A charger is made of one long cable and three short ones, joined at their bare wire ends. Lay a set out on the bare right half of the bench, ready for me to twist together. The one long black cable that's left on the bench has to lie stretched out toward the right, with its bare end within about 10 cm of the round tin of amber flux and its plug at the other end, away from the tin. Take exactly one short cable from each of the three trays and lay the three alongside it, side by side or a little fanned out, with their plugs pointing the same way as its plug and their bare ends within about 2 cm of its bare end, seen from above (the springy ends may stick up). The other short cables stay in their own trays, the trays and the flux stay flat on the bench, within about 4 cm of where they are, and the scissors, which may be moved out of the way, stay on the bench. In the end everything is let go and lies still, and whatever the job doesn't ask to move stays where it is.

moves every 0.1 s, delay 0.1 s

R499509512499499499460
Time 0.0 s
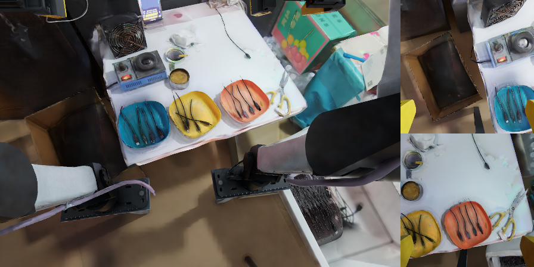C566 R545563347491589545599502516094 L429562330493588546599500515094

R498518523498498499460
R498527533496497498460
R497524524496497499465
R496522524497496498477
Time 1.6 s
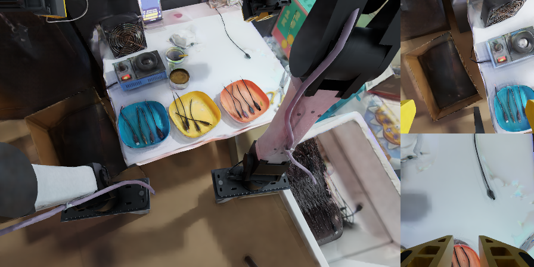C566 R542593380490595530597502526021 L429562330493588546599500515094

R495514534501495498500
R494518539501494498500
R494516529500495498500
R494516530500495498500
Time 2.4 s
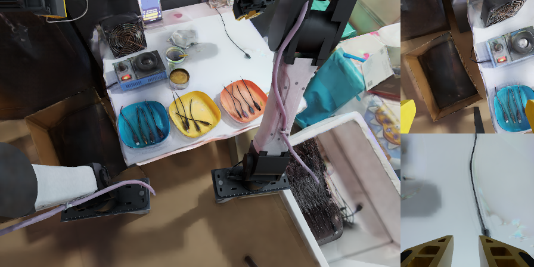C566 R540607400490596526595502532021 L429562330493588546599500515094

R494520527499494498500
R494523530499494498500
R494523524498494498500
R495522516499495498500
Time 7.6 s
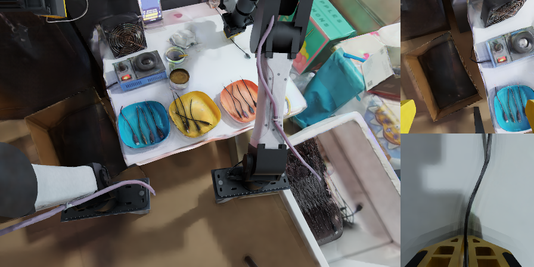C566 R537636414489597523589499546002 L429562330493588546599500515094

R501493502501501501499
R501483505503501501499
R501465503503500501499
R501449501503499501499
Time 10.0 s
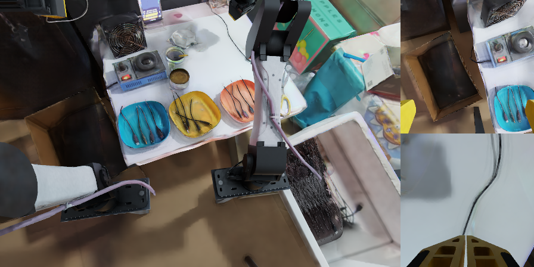C566 R537615411485597519572498569000 L429562330493588546599500515094

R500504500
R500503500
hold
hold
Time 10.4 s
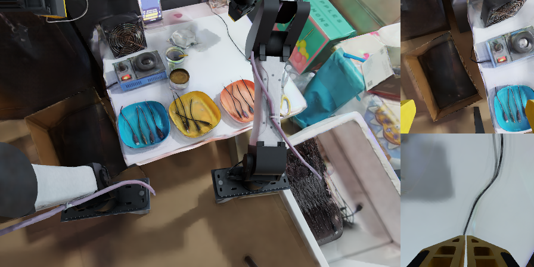C566 R537616411485597518572499569000 L429562330493588546599500515094

hold
R503512499499508500520
R506525498497516500520
R508536495496522499513
R510526488495524498500
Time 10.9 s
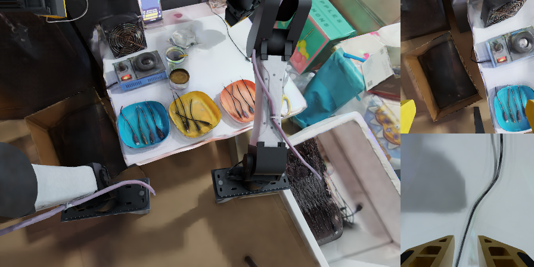C566 R537625411485598515577502564019 L429562330493588546599500515094

R510499494500521498500
R509489501504517497500
R508487503505514497500
R507490502504512497500
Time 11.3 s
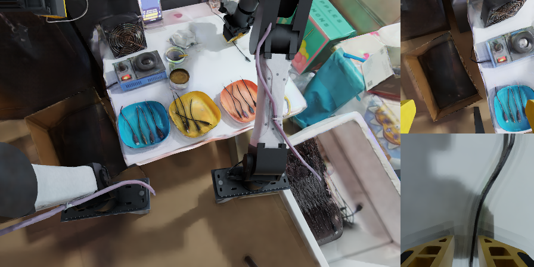C566 R538636408488599512587504550019 L429562330493588546599500515094

R506489501504509498500
R505492501504506498500
R505495501503504497500
R505498500502504497500
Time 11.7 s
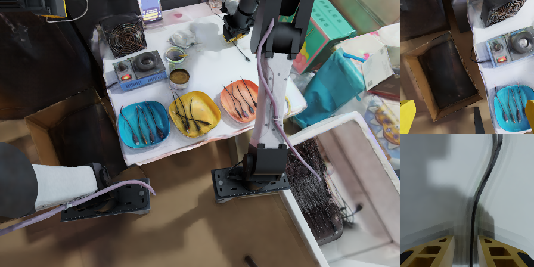C566 R539636409489598514590504544019 L429562330493588546599500515094

R505500500502503497500
R505503499501503497500
R505504498501502497500
R505504497500502497500
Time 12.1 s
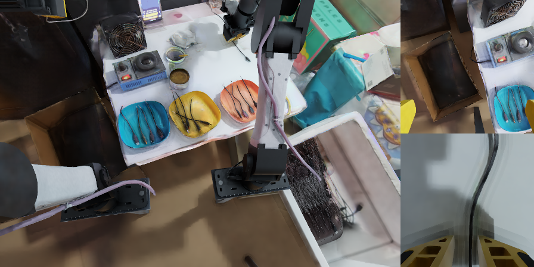C566 R539636409489598516590503543019 L429562330493588546599500515094

R505504497500502497500
R505504497500502497500
R505504496499502497500
R505504496499502497500
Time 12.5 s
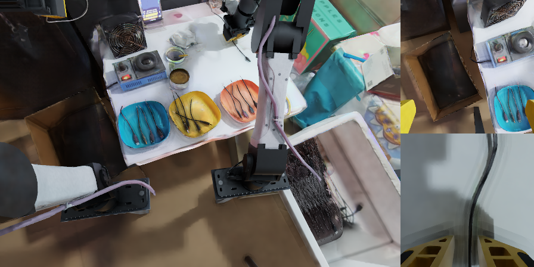C566 R539636409489598516590503543019 L429562330493588546599500515094

R505504497499502497500
R505504497499502497500
R505504497499502497500
R505504497499502497481
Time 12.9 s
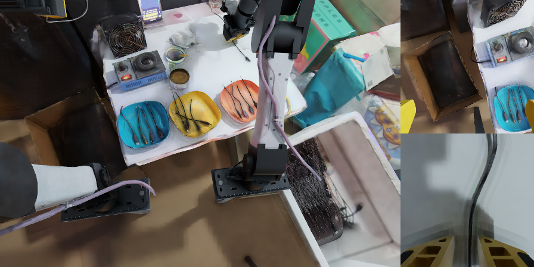C566 R539636409489598517590503543019 L429562330493588546599500515094

R505504497499502497481
R501504495498501499495
R499504494
R499504494
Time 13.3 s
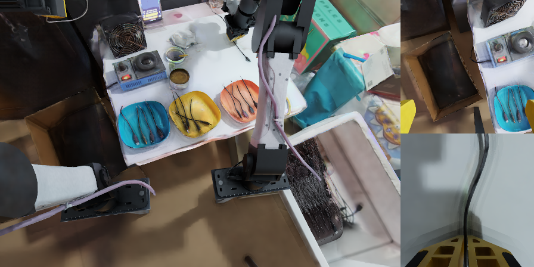C566 R540636410491598518591500542002 L429562330493588546599500515094

R499504494
R499504494
R499504494
R499504494
R499504494
R499504494
R499504494
R499504494
R499504494
R499494498500500500499
R499484501502500500499
R499474500
R499463500
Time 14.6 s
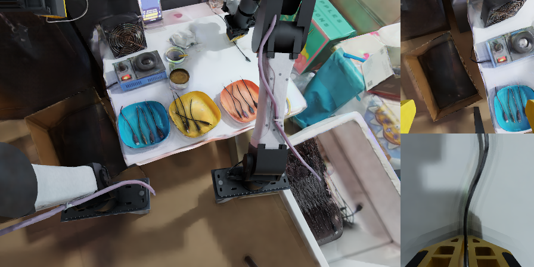C566 R540636410492598517591500542002 L429562330493588546599500515094

R499455501503497500499
R499450506506493500499
R499455504506485499499
R499461501505478499499
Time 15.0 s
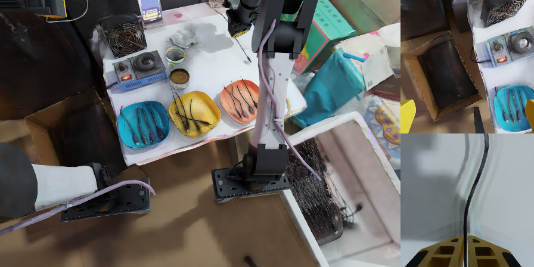C566 R540629407492599513590502544002 L429562330493588546599500515094

R500466497504473499499
R501471495504470499499
R500478491503469500499
R499480488503468501499
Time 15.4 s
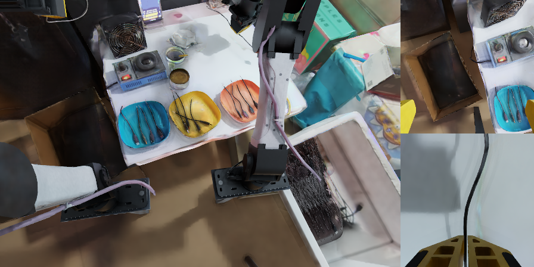C566 R542624404492599509578500563002 L429562330493588546599500515094

R498481484503468503499
R498479481503468503499
R498475483505468504499
R498474485506467505499
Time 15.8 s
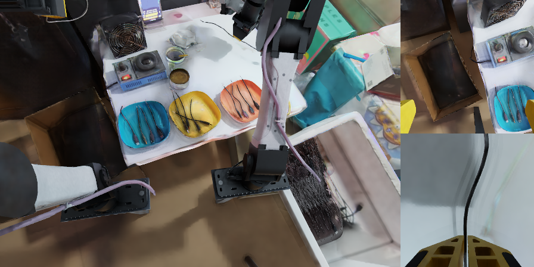C566 R543625397490600501557505582002 L429562330493588546599500515094

R497476485506467505499
R497478485506467505499
R497479484506468506499
R497479485507468506499
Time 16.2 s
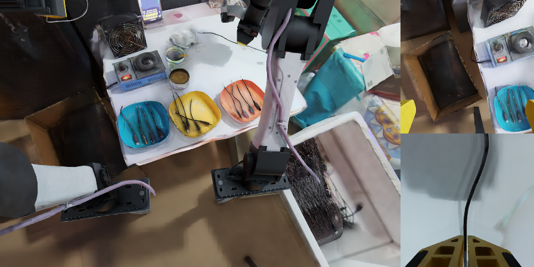C566 R544625391488599496530508595002 L429562330493588546599500515094

R498481486507468507499
R498483488508468507499
R497490489508472507499
R497496490508476507499
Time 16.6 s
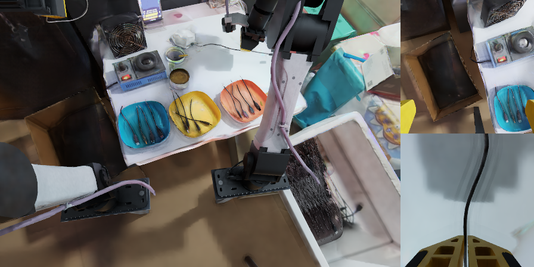C566 R545625384485598491502509600002 L429562330493588546599500515094

R496501493507483506499
R496502498507489505499
R495500501506494504499
R495492503506496504499
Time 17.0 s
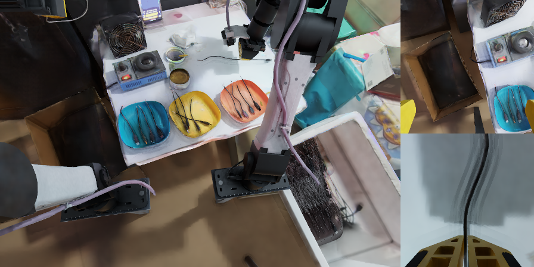C566 R546632381483598490487508599002 L429562330493588546599500515094

R495490504506497503499
R496491506506498503499
R496492505506498503499
R496492506506498503499
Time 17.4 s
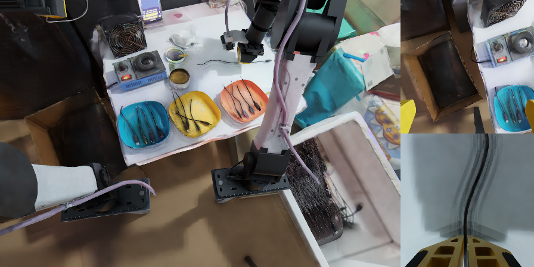C566 R546635380483598490486507599002 L429562330493588546599500515094

R496492505505498503499
R496492506505498503499
R496493505505498503499
R496493505505498503499
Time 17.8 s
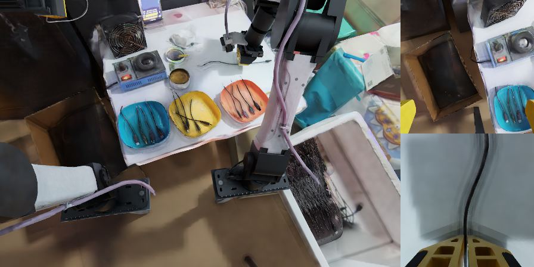C566 R546636380483598491486507599002 L429562330493588546599500515094

R496493505504498503499
R496493505504498503499
R496493505504498504499
R496493505504498504499
R496493505504498503499
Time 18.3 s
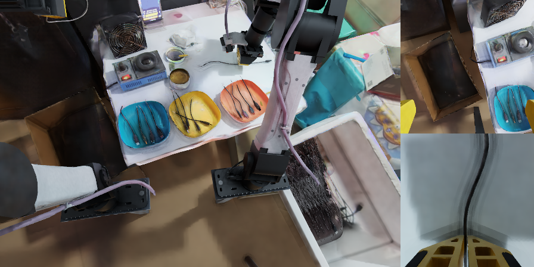C566 R545636380483598492486506599002 L429562330493588546599500515094

R496493504503498503499
R496493503502499502499
R497494502
R499494502
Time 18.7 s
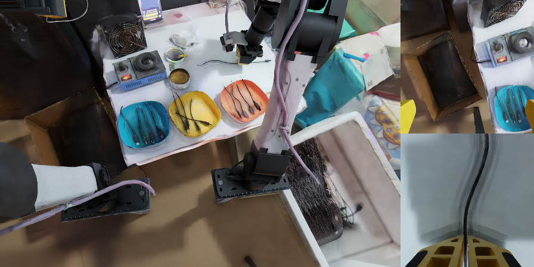C566 R545636381480598493485504599002 L429562330493588546599500515094

R499494502
R500495502
R500495502
R500497502
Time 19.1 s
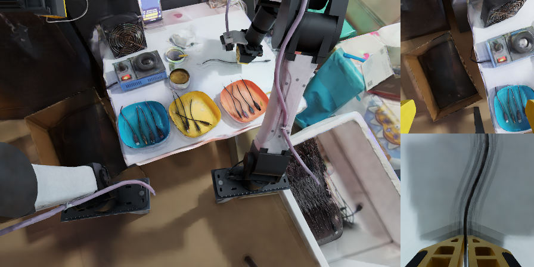C566 R544635381480598494484503599002 L429562330493588546599500515094

R500498502
R500499502
R500499502
R500499502
R500499502
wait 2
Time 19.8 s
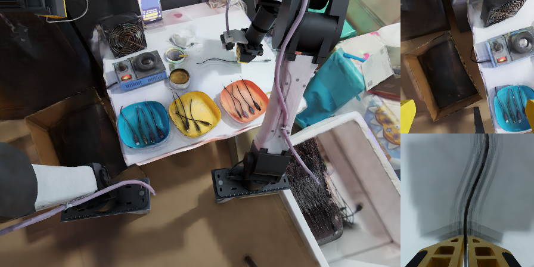C566 R544635382480598495484502599002 L429562330493588546599500515094

hold
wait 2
R501500500500500500517
R500500500500500500517
R500500500500500500512
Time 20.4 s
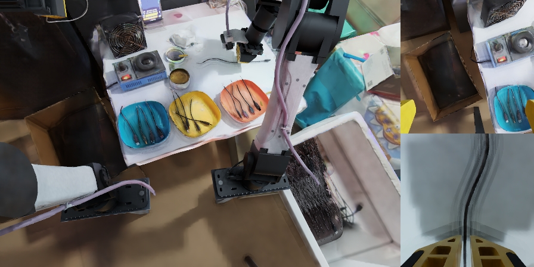C566 R545634382480598495484502599012 L429562330493588546599500515094

hold
hold
hold
R501492504502500500500
R501483508504500499500
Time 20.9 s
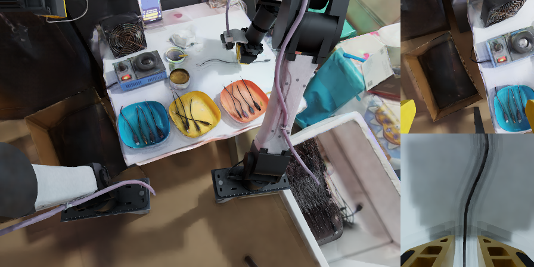C566 R545634382480598495484502599018 L429562330493588546599500515094

R500466506503500499500
R500452500
R493449493500509498500
R485453486499516497500
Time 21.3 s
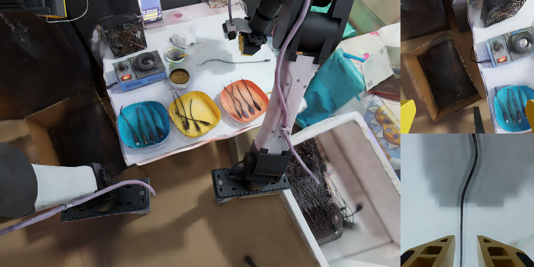C566 R545623384480598497485500599018 L429562330493588546599500515094

R476472477496520497500
R468489472495520496500
R466504466493520496500
R478510474493516497500
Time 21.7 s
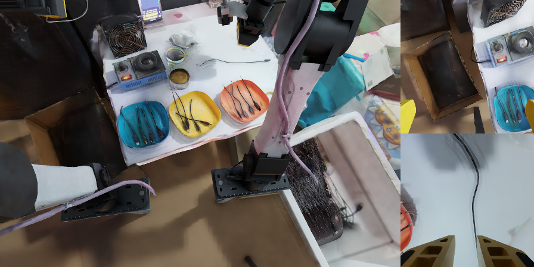C566 R537611377482598501500499600018 L429562330493588546599500515094

R480510474493516497500
R478509472494517496500
R471509466494518496500
R478507474495514496500
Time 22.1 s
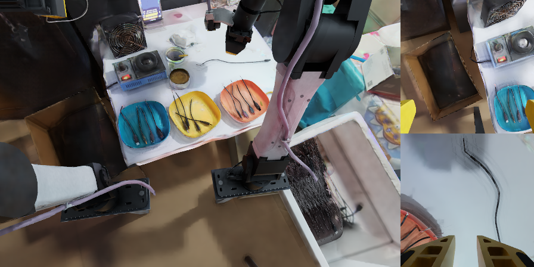C566 R528613369484599499514503599018 L429562330493588546599500515094

R480507474495516496500
R479510472495517495500
R472510466494518495500
R480508474495515496500
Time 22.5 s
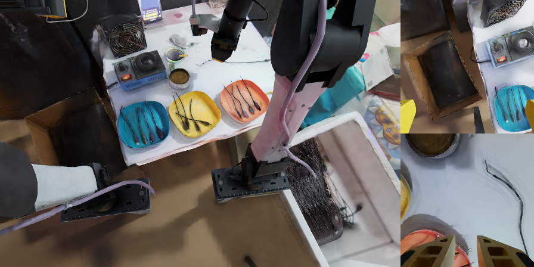C566 R520613361486599499527505596018 L429562330493588546599500515094

R481508475496516496500
R480510473496518495500
R473510466495519494500
R482509474496515495500
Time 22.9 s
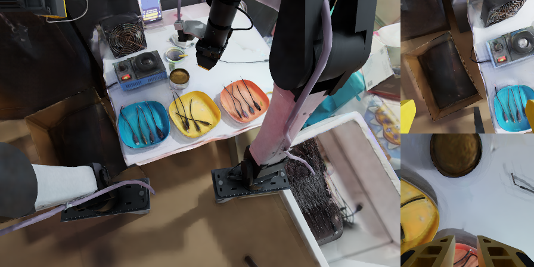C566 R511613353488599498539506592018 L429562330493588546599500515094

R483508476497517495500
R480508474497518495500
R473508468497519495500
R483508477497516495500
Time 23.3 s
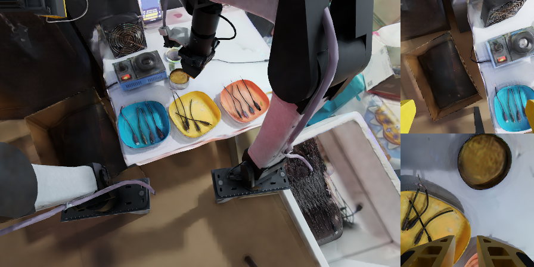C566 R502613345490600498551507586018 L429562330493588546599500515094

R484508477498517495500
R482509475498518494500
R475509468498519494500
R484508477498516495500
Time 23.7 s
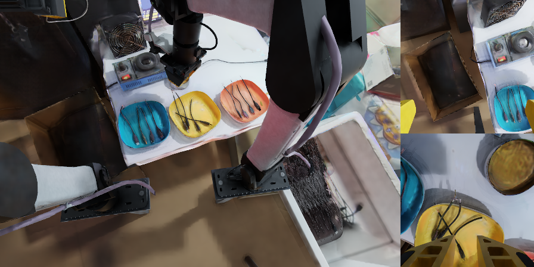C566 R493613337492600498561507579018 L429562330493588546599500515094

R485508478499517495500
R483508477499518494500
R475508470499519494500
R484508480499516494500
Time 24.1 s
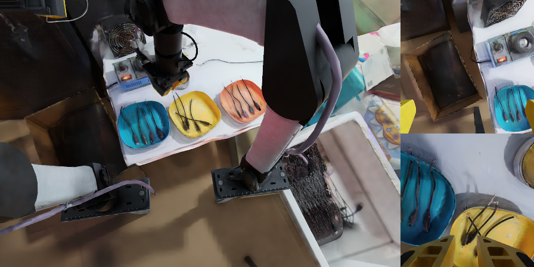C566 R485613329494600497571506570018 L429562330493588546599500515094

R483510482500517494500
R481512483500518493500
R478515478499517493500
R483516483499516493500
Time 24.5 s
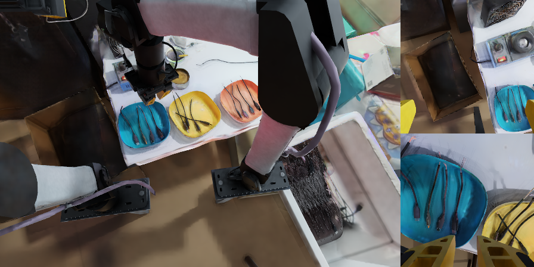C566 R477613321495600498580505560018 L429562330493588546599500515094

R491521490500514493500
R496524496500512493500
R499527498500509494500
R501527498500507493500
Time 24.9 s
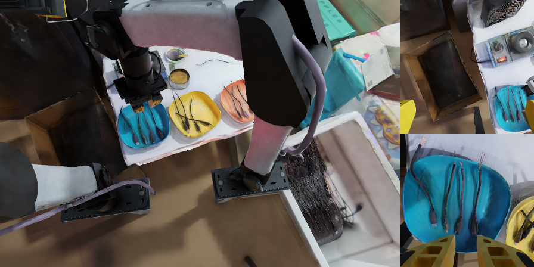C566 R472615318496600498587505550018 L429562330493588546599500515094

R505527496500505492500
R506528495499504492500
R507528495499504492500
R507528495499504492500
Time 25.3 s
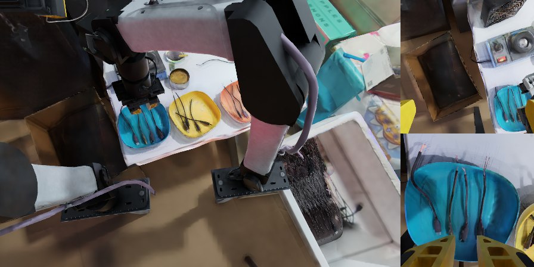C566 R471618317495600499589505545018 L429562330493588546599500515094

R507528494499503492500
R508525495500502492500
R509521496500502492500
R509519497500501492500
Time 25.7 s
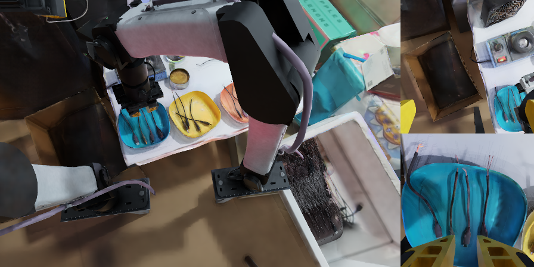C566 R470621317496600499590505543018 L429562330493588546599500515094

R509519498500501493500
R509519497499500493500
R509519497499500493500
R507515497499500494500
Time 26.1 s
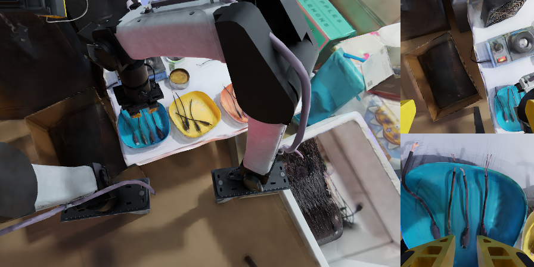C566 R471623316498600498590503543018 L429562330493588546599500515094

R504508499500500496500
R502503500
hold
hold
